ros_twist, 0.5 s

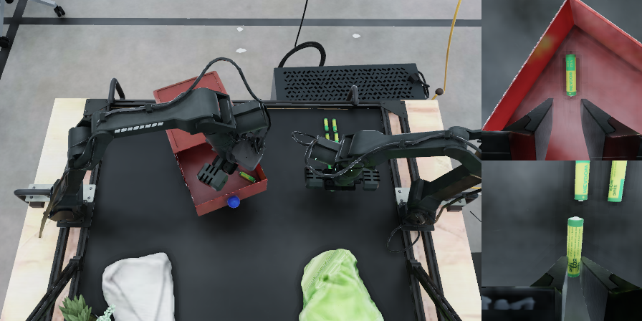R 72 -251 41, 0 7 -100, 0 -100 -7, 9. L 68 9 206, -4 -27 -96, -84 53 -11, 21. Camera -309 -5 1037, 42 1 -91, 1 -100 -1

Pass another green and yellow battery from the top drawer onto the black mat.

right_twist: {linear: {x: 0.001, y: -0.003, z: -0.021}, angular: {x: -0.04, y: -0.01, z: 0.01}}
right_gripper: {position: 0.000}
left_twist: {linear: {x: -0.001, y: -0.001, z: -0.002}, angular: {x: 0.01, y: 0.02, z: 0.02}}
left_gripper: {position: 0.021}
